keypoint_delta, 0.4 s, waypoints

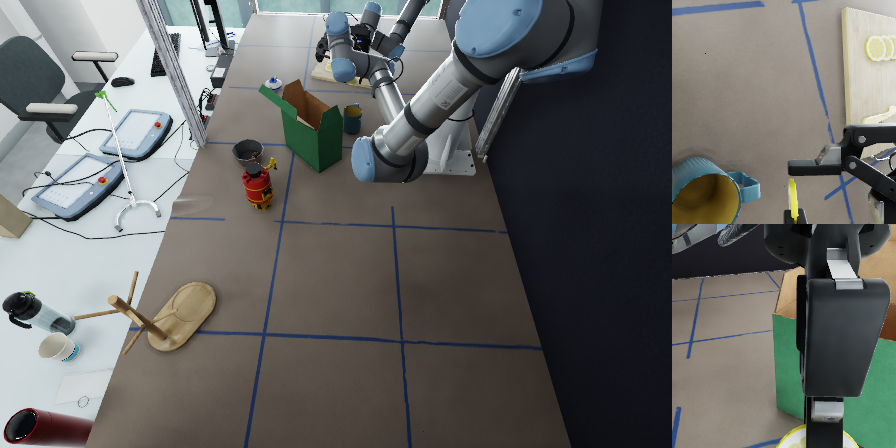R 68 798 1269, -29 50 -82, -94 0 34, 74. L 61 779 1259, 17 87 47, 30 -50 81, 4. Camera 1008, 1 82 57, 100 -1 0

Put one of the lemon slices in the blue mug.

R502481564509519510500516511 L508508500493514481495506487
